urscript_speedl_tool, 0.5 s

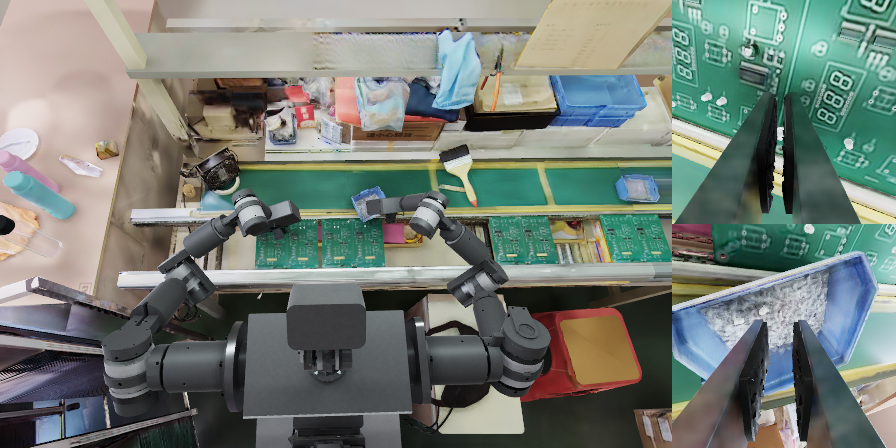R 150 1125 510, -39 86 33, -91 -32 -25, 12. L -144 1165 447, 23 97 10, -94 25 -23, 3. Camera 1302, 2 93 37, 100 -2 0

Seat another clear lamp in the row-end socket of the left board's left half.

speedl(in_tool([-0.002, -0.011, 0.004, 0.20, -0.03, -2.10]), a=5) # right
rq_move(219) # right
speedl(in_tool([-0.034, 0.010, 0.017, -0.43, -0.10, 0.42]), a=5) # left
rq_move(255) # left
